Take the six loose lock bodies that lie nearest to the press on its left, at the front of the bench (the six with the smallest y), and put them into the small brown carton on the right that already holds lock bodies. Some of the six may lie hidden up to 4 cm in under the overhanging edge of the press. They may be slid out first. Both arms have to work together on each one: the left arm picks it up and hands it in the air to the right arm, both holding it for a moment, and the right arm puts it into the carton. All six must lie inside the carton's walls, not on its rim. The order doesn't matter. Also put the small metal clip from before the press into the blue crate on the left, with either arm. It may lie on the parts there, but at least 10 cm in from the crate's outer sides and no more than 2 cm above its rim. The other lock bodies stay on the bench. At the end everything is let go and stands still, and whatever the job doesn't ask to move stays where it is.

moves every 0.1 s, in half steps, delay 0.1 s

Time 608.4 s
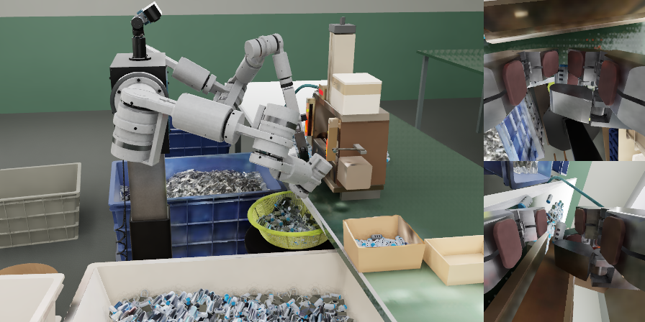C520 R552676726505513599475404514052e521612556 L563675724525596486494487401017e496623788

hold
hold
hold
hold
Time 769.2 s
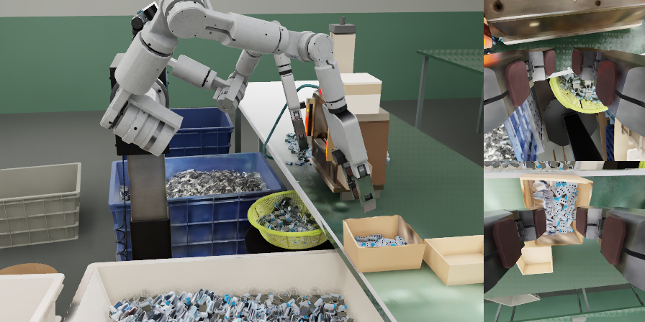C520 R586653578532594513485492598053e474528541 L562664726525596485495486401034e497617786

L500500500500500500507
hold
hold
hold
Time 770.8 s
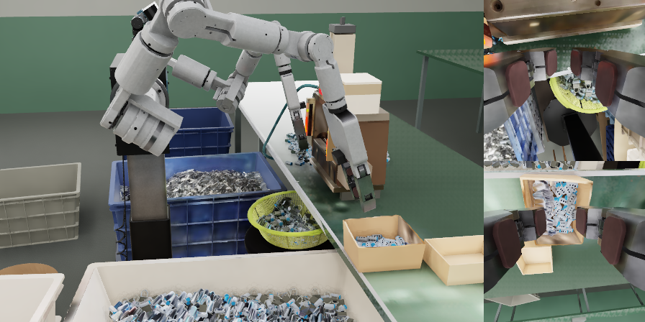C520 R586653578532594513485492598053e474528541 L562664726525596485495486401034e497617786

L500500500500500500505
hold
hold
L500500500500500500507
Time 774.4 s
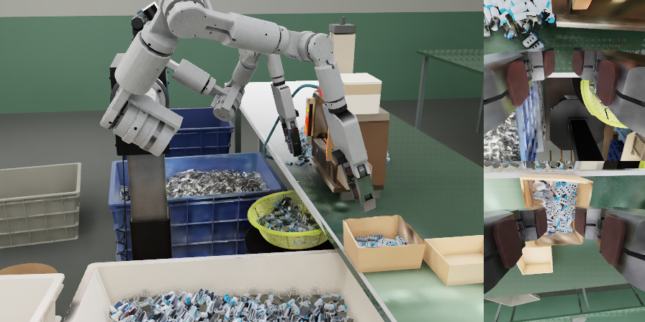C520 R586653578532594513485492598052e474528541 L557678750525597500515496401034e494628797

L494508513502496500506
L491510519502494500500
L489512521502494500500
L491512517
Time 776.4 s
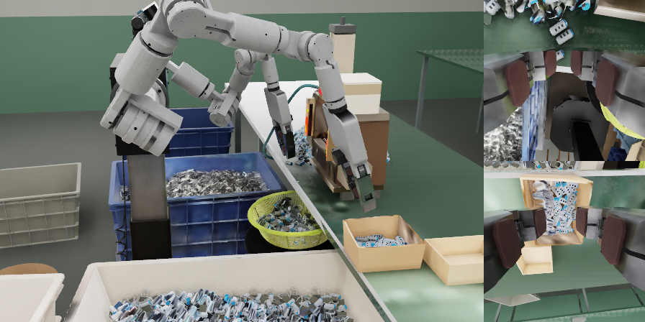C520 R586653578532594513485492598053e474528541 L551684761523597506526500403037e490636800

L497502504e499506490
L498502502
L498504502500498500508
L497502504
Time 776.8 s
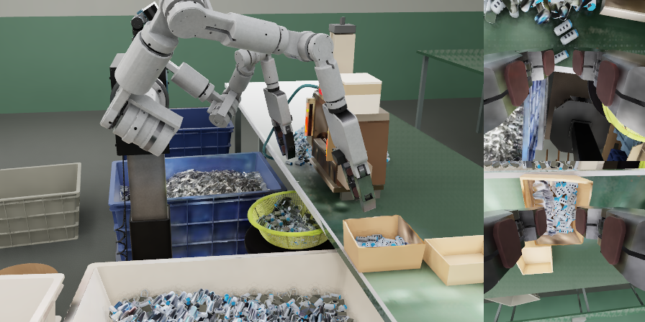C520 R586653578532594513485492598052e474528541 L551685763523597508528501404040e490637799

L497502504
L497502504
L497502504500500500507
hold
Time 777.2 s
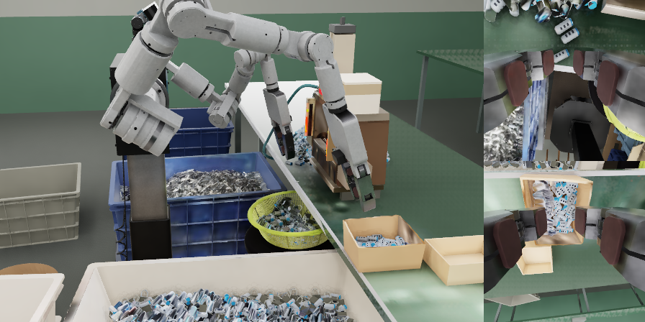C520 R586653578532594513485492598052e474528541 L550685763523597507527501404040e490637799

hold
hold
L500500502500500500507
hold
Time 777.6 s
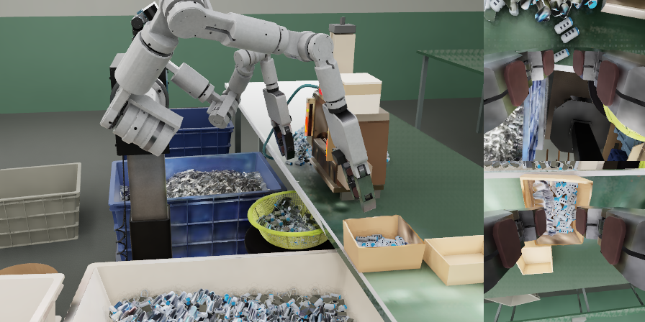C520 R586653578532594513485492598053e474528541 L550685763523597507527501404040e490637799

hold
hold
L500500500500498500505
hold
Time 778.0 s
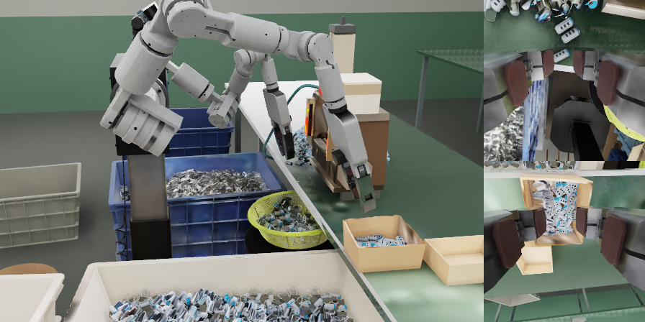C520 R586653578532594513485492598052e474528541 L550685763523597508528501404041e490637800

hold
hold
L500500500500500500507
hold
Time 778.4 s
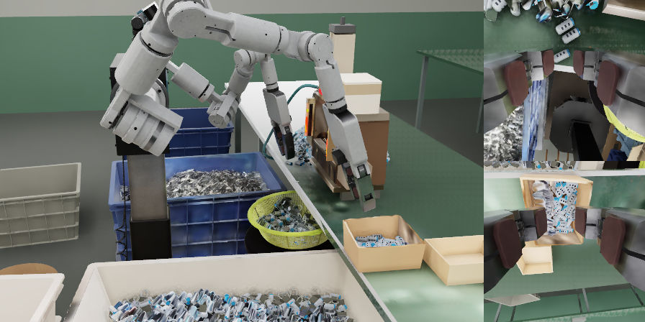C520 R586653578532594513485492598051e474528541 L550685763523597508528501404040e490637800

hold
hold
L500500500500500500505
hold
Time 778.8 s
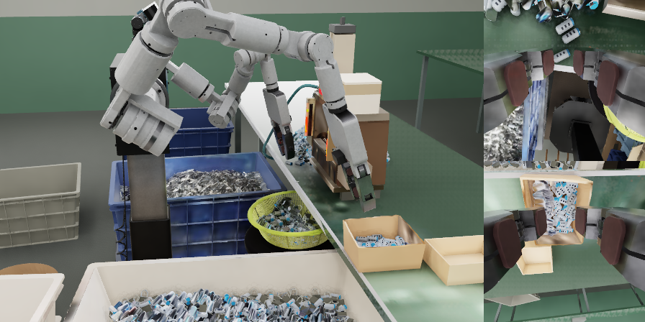C520 R586653578532594513485492598053e474528541 L550685763523597508528501404040e490637800

hold
L500500500500500500505
L500500500500500500505
hold
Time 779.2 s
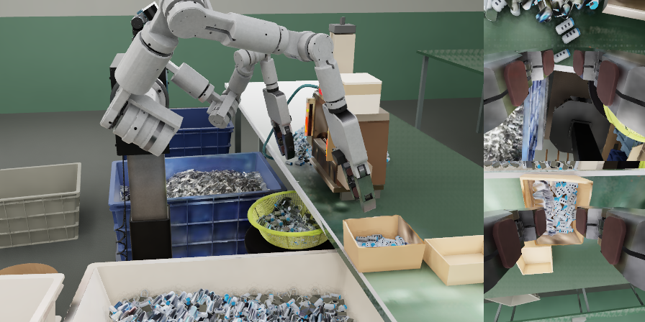C520 R586653578532594513485492598053e474528541 L550685763523597508528501404040e490637800

hold
L500500500500500500505
hold
hold
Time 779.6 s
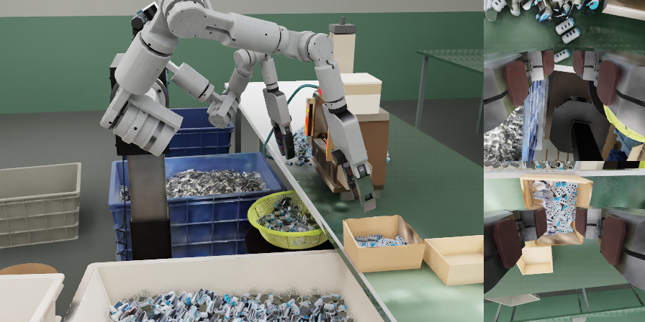C520 R586653578532594513485492598051e474528541 L550685763523597508528501404040e490637800

hold
L500500500500500500505
L500500500500500500505
hold
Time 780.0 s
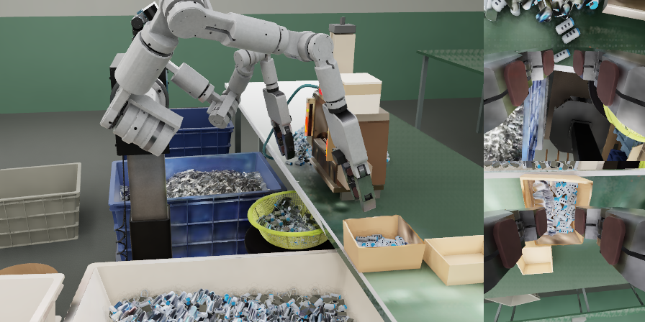C520 R586653578532594513485492598052e474528541 L550685763523597508528501404040e490637800

L500502500500500500481
L502504502500500500485
L509508507500500500506
L516512514
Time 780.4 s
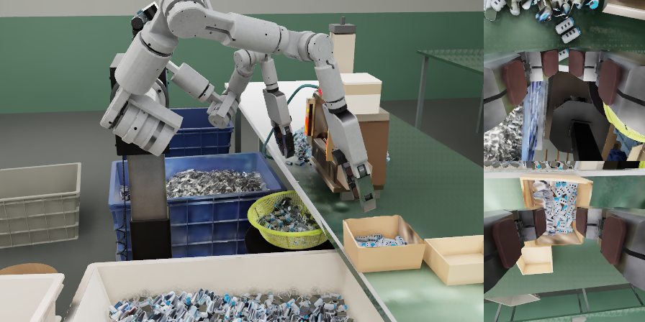C520 R586653578532594513485492598053e474528541 L550686763524597507528500404019e489638800

L518514517
L514512512
L507512507
L504514503
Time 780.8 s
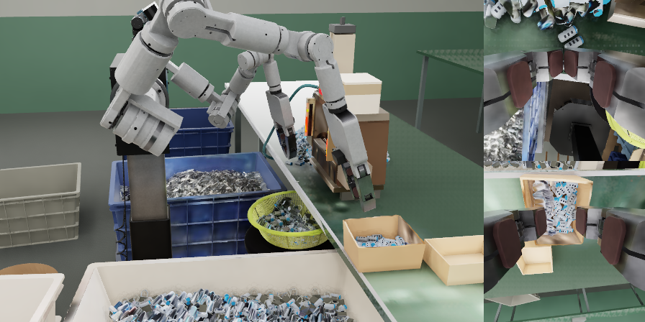C520 R586653578532594513485492598052e474528541 L554688766524597507528500404016e489638802

L502512500
L502510502
L500508500
L500508500e497510490
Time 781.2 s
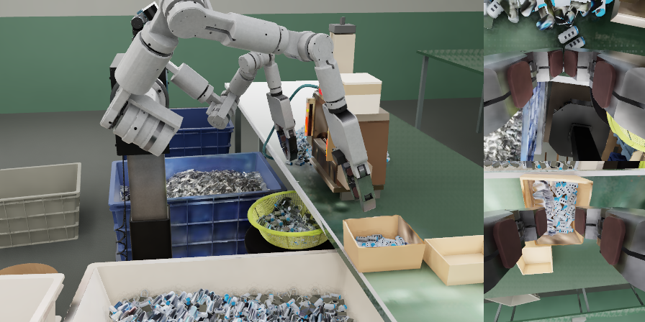C520 R586653578532594513485492598052e474528541 L554690766524597507529500404017e488639803

L500506500e497510490
L498506498
L501504490
L505502482
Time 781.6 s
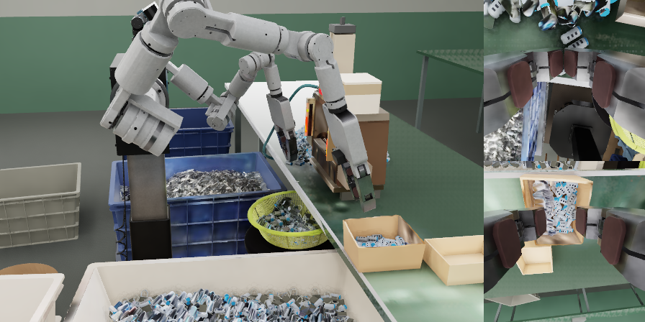C520 R586653578532594513485492598053e474528541 L555691767524597508529501404017e488641802

L505500479
L505500479
L505500479
L500500500
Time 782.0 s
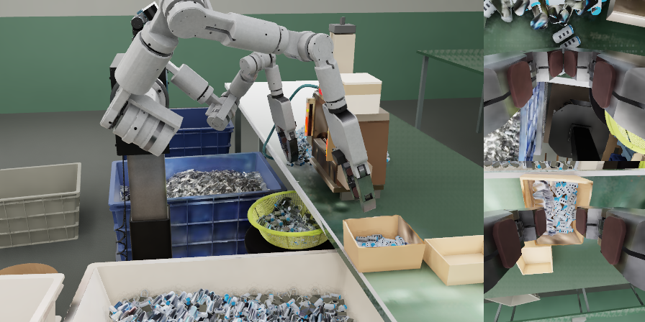C520 R586653578532594513485492598052e474528541 L555691764524597508529501404017e488640800

L500500500
L502502498
L501502494
hold
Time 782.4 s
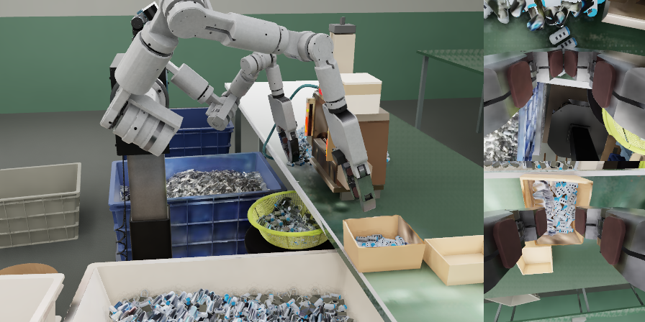C520 R586653578532594513485492598051e474528541 L556691763524597507529500404017e489640799

hold
hold
L498490502
L495478503
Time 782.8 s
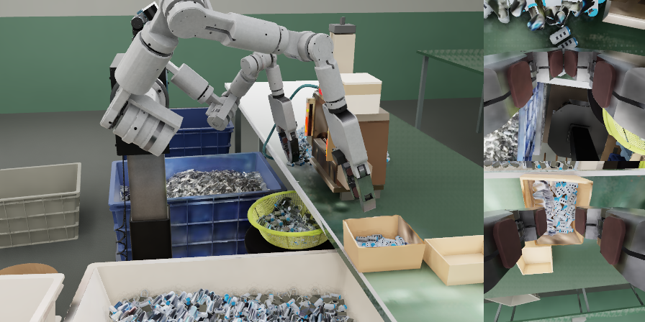C520 R586653578532594513485492598052e474528541 L556691763523597508529501404017e489639799

L492474501500500500521
L488474496500500498521
L489474492500500498506
L491480495
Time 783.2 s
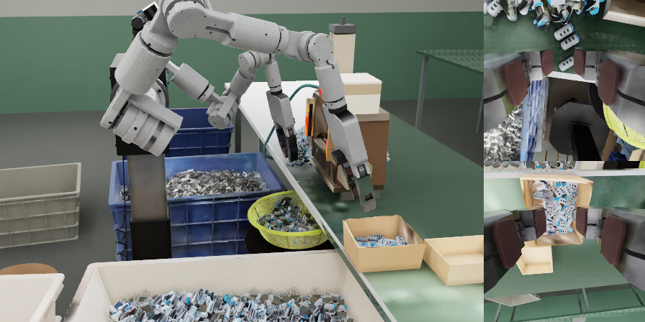C520 R586653578532594513485492598053e474528541 L553687763523597508529501404040e490638798

L496490497
hold
L500500500500500500507
L500500500500500500505
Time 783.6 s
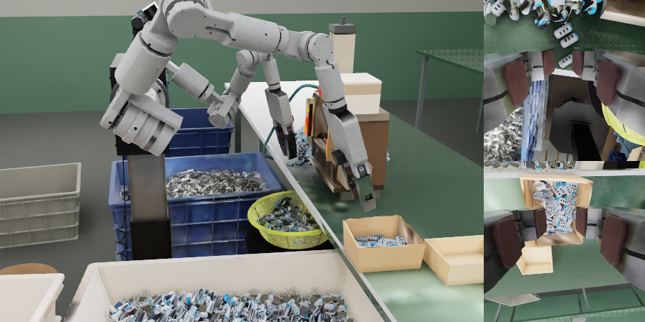C520 R586653578532594513485492598052e474528541 L552685763523597508529501404039e490637797

hold
hold
L500500500500500500507
hold
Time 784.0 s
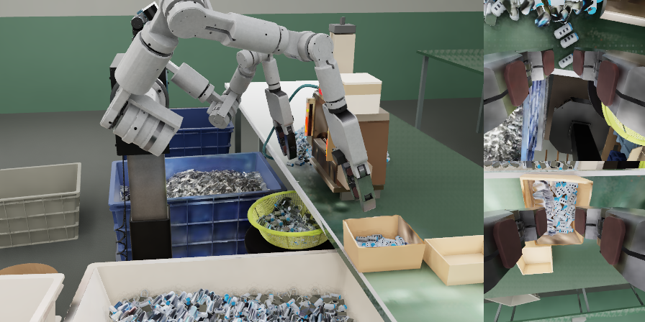C520 R586653578532594513485492598052e474528541 L552685763523597508529501404040e490637797

hold
hold
L500500500500500500508
hold
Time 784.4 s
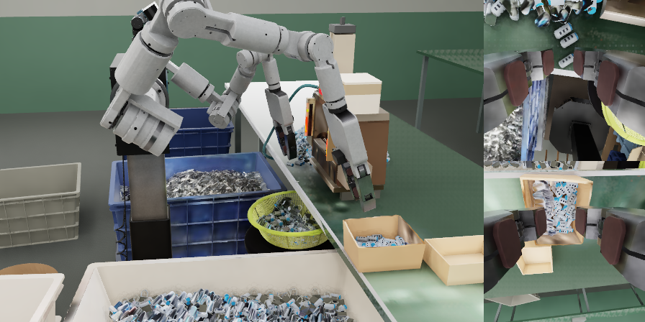C520 R586653578532594513485492598053e474528541 L552685763523597508529501404040e490637797

hold
hold
L500500500500500500507
hold
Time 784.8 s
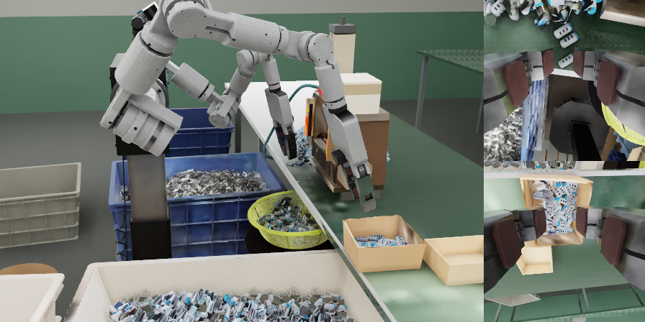C520 R586653578532594513485492598053e474528541 L552685763523597508529501404039e490637797

hold
L500500500500500500507
hold
hold
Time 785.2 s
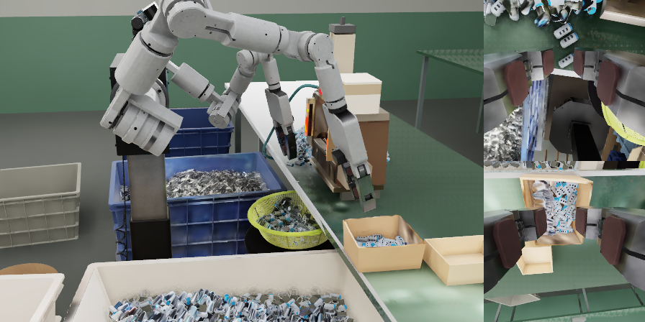C520 R586653578532594513485492598051e474528541 L552685763523597508529501404039e490637797

hold
L500500500500500500507
hold
hold
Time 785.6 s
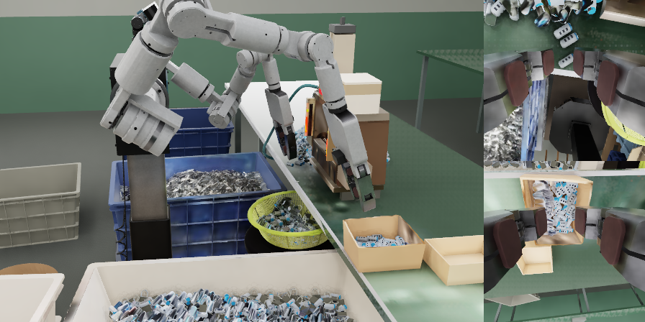C520 R586653578532594513485492598052e474528541 L552685763523597508529501404038e490637797

hold
L500500500500500500507
hold
hold
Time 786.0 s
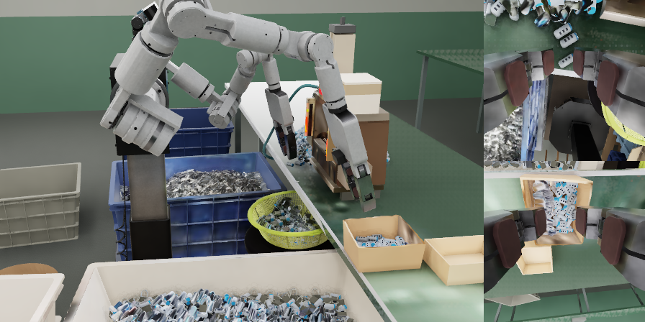C520 R586653578532594513485492598053e474528541 L552685763523597508529501404038e490637797

hold
L500498500500500500508
hold
hold
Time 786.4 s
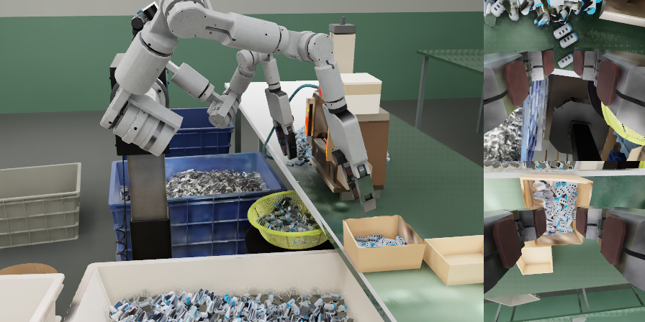C520 R586653578532594513485492598052e474528541 L552685763523597508529501404036e490637797

hold
L500500500500500500506
hold
hold
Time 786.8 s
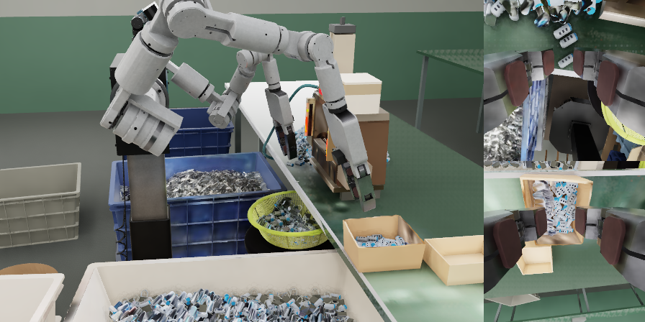C520 R586653578532594513485492598051e474528541 L552685763523597508529501404038e490637797

hold
L500500500500500500507
hold
hold
